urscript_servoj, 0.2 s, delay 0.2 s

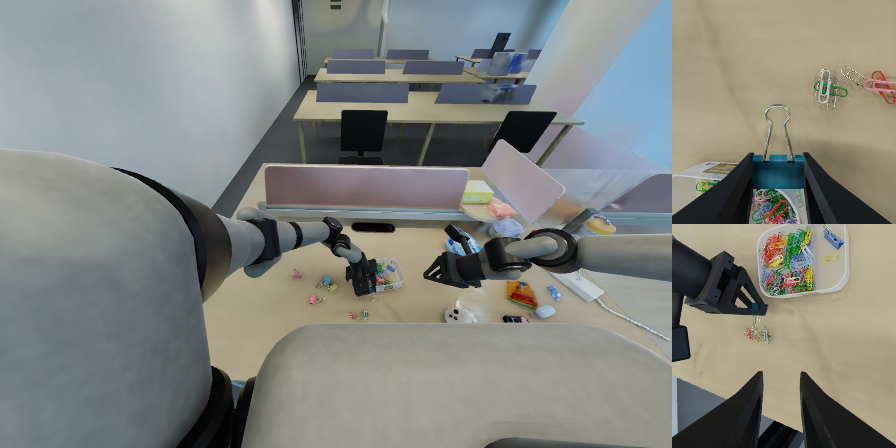R joints -64 83 -95 -121 105 19 5, 335 -189 224, 30 45 -84, 6 -89 -46, 24. L joints -43 7 -71 -49 -47 -57 -38, 376 -54 67, -38 -37 -84, -7 92 -38, 31. Torso joints 698. Base. Camera 63 60 689, 71 0 -71, 0 -100 0
servoj([-1.1227, 1.4419, -1.6560, -2.1191, 1.8352, 0.3398, 0.0954]) # right
rq_move(188) # right
servoj([-0.7486, 0.1175, -1.2438, -0.8569, -0.8127, -1.0018, -0.6622]) # left
rq_move(167) # left
set_torso([0.698])
set_base([0.000, 0.000, 0.0000])

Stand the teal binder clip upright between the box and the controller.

servoj([-1.0247, 1.3401, -1.6715, -2.0896, 1.8403, 0.2124, 0.1310]) # right
rq_move(184) # right
servoj([-0.7267, 0.1797, -1.2528, -0.8971, -0.6062, -0.9212, -0.6930]) # left
rq_move(182) # left
